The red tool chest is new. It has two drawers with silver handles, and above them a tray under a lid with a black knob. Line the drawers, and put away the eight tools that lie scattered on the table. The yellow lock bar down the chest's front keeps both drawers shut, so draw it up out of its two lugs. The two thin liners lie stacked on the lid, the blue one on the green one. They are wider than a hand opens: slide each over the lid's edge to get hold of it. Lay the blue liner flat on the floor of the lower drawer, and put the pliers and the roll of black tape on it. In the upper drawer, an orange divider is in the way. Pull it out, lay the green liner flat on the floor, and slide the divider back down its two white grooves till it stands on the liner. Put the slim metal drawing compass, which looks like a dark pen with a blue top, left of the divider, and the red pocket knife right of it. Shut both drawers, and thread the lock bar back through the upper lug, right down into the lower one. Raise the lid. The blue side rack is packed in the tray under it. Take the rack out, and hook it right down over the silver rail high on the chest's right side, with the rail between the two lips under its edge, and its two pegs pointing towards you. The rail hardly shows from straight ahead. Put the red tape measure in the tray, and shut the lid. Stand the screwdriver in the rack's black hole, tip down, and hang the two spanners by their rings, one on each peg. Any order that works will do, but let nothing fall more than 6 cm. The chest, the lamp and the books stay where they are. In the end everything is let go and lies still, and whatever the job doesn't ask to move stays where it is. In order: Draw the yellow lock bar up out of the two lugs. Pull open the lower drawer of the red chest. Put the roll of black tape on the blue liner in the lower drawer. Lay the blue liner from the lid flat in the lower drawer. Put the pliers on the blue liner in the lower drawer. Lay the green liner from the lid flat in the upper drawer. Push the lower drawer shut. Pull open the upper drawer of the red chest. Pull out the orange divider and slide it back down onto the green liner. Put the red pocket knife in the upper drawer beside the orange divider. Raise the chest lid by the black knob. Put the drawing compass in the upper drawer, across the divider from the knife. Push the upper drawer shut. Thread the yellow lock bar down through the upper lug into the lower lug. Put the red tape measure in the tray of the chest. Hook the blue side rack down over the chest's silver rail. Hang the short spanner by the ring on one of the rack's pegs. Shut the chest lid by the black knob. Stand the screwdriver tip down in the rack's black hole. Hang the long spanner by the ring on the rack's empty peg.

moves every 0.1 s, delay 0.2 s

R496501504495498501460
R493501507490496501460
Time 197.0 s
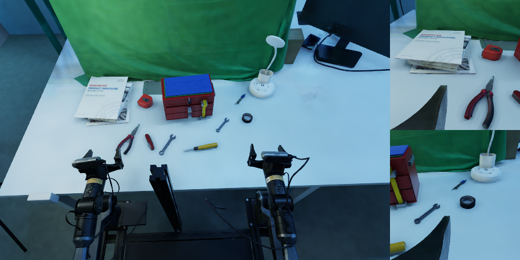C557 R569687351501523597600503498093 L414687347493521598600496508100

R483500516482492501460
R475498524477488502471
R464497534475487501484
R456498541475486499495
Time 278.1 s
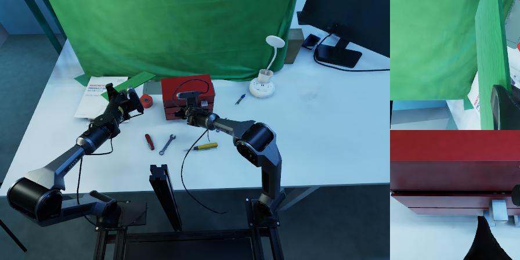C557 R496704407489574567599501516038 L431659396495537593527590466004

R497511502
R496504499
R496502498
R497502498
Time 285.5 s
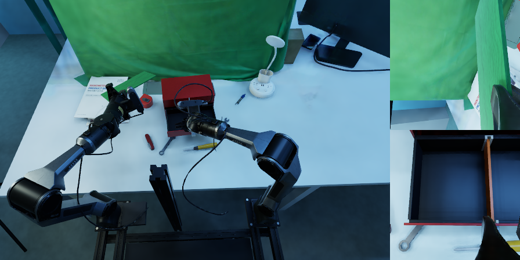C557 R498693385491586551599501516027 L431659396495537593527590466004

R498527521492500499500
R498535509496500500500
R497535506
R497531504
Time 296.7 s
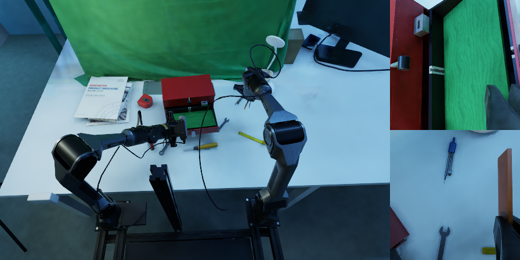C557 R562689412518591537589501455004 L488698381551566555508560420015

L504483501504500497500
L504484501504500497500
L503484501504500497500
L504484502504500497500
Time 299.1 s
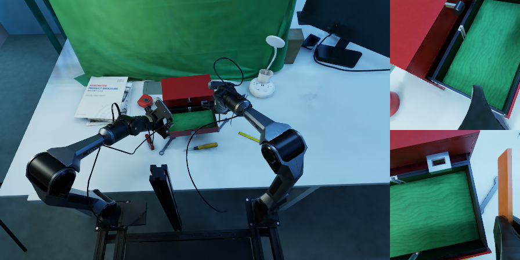C557 R520690390498591541600500505004 L468686381542572555567516427041

R463503506501492500498 L465513499476471492500
R468508521500497500498 L469518498476470494500
R468511526 L472521497475471495500
R471513518 L475527498474471497500
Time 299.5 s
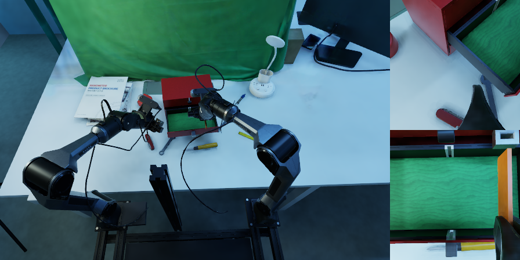C557 R508693392494591541599500514004 L458688381533580550588493453041

R473514509 L477532497473471498500
R476510501 L481535497473470500500
R478504499 L482537496473471502500
R484499499 L484539496473471504500
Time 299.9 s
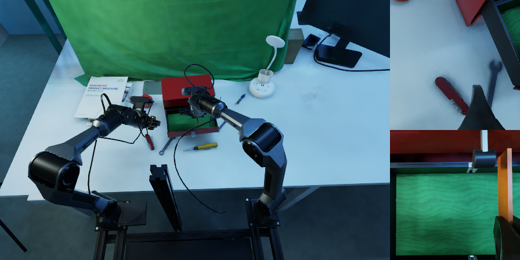C557 R502698395495592539599499514004 L452695381524589538597481484041

R490498500 L485541495473471506500
R495500499 L486540495474472508500
R496503498 L487539494476473509500
R496504498 L488531494481478508500
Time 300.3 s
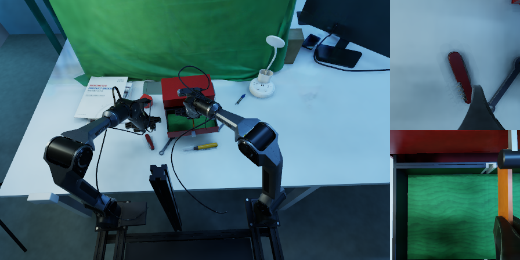C557 R499698395494591540599500514004 L449708381510598515596487525041

R496505497 L490525494485483507500
R497504496 L492516494490490505500
R497503496 L493510494493495504500
R496502497 L494507494495499503500
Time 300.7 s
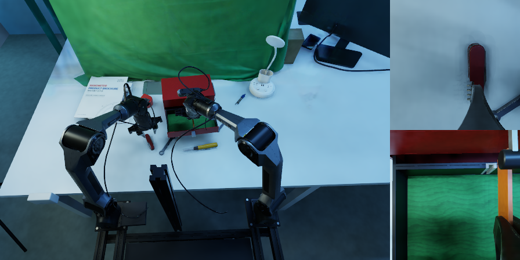C557 R498699395494591540599500514004 L448714381503600505591495542041

R496501498 L494506495496500502500
R496501498 L494506495496500502500
R497501498 L494506495496500502500
R498501499 L496505496497500502500
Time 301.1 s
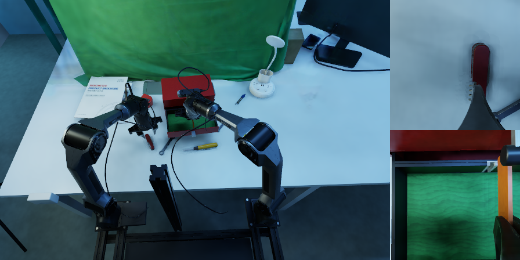C557 R498699394494591540599500514004 L447714381502600504590496543041

L497503497
L498501498
hold
hold
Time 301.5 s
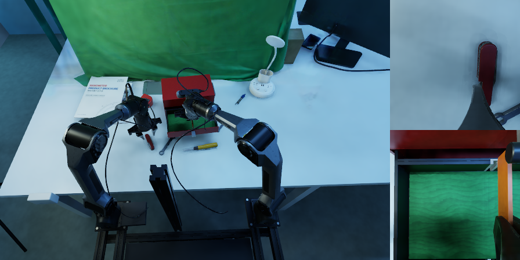C557 R498699394494591540599500515004 L446715380501600501590499543041

hold
hold
R500501500
hold
R500502500
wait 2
R500503500
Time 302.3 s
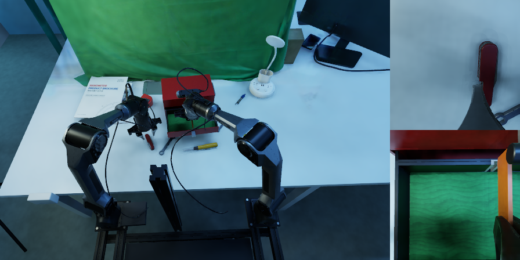C557 R497700394494591540599500515004 L446715380501600501590499543041

R501504500
R500504500
R500504499
R500505499
R500507500
R501509499
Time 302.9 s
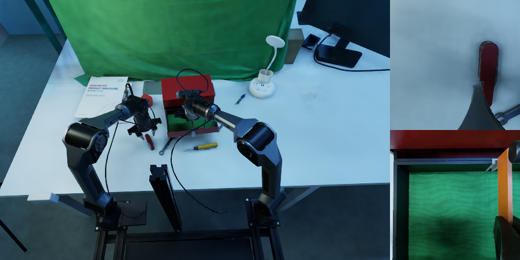C557 R497700394494591541599500514004 L446715380501600501590499543041

R501511499
R501512499
R500510500
R500507501
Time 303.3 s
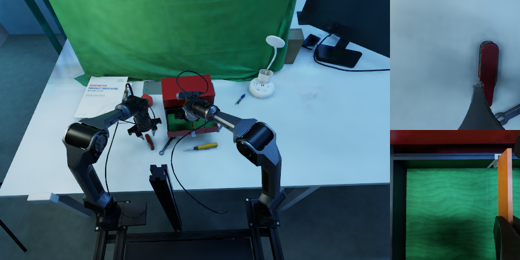C557 R497704394494591540599500515004 L446715380501600501590499543041

R501507501
R501508500
R501507500
R501507501
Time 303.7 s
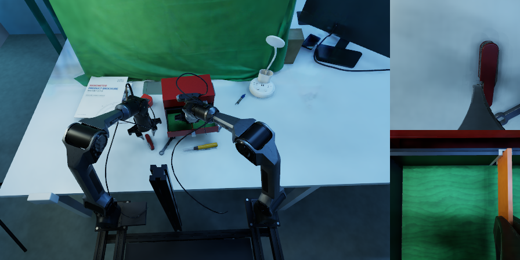C557 R497706394494591540599500515004 L446715380501600501590499543041

R501508501
R500506501
R501503500
R501503500
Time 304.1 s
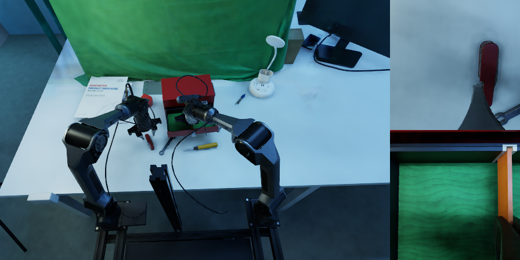C557 R497708394494591541599500515004 L446715380501600501590499543041

R501503500
R501503500
R501503500
R501503500
R500500500
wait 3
R500500500500500500522 L500509501
R500500500500500500522 L499518501500498499500
R500500500500500500514 L499526502
R500498500 L501530503
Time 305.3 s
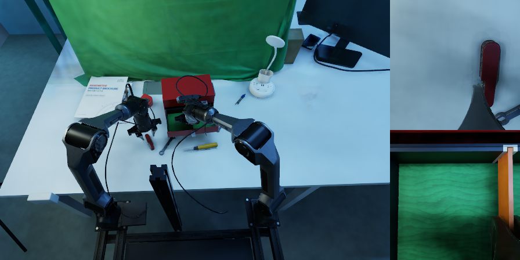C557 R497708394494591541599499515024 L445718379500600500590500544041

R500485500 L502528503
R501473500 L502524503
R500462503510500502500 L502516503
R499453506520500503500 L502509503
